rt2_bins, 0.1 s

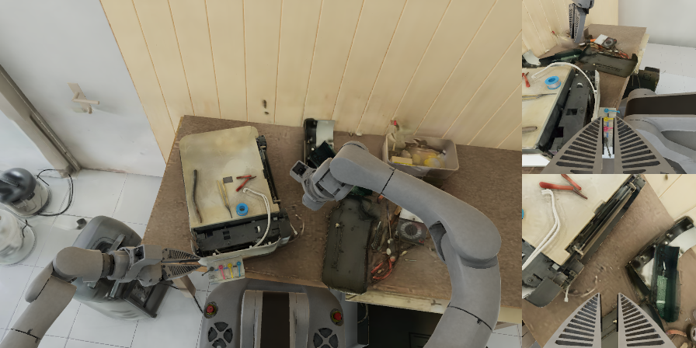R 571 -85 217, 32 4 -95, 76 -61 23, 23. L 337 243 229, 25 -74 -62, -96 -28 -4, 14. Camera 40 49 1277, 50 2 -87, 6 -100 1

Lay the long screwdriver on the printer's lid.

0 126 117 128 130 129 119 204 128 128 128 128 128 128 225
